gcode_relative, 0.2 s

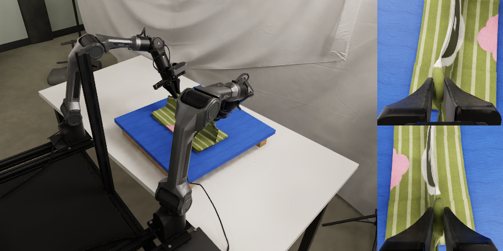R 357 -121 171, 4 58 -82, 98 -16 -7, 12. L 376 96 173, 9 -48 -88, -100 -2 -9, 12. Camera -402 -759 866, 57 57 -60, 71 -70 1

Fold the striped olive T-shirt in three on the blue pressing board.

T1 G91 G1 X3.5 Y-0.1 Z-4.9 A-0.1 B0.6 C-0.2 S0.0
T2 G91 G1 X1.8 Y0.3 Z-5.2 A0.1 B0.8 C0.3 S0.0
